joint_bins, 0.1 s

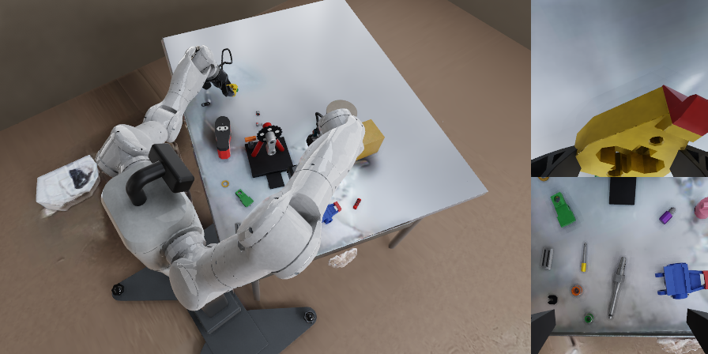R joints 64 -70 -65 -93 90 38 65, 391 -122 334, -5 21 -98, 94 -32 -12, 89. L joints -130 54 74 -48 -134 -35 71, 536 556 54, 47 -1 -88, 27 95 14, 61. Camera -6 -449 1199, 30 41 -86, 81 -59 0

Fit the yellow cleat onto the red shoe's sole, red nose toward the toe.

128 128 128 128 128 128 128 253 132 126 133 119 134 127 126 58
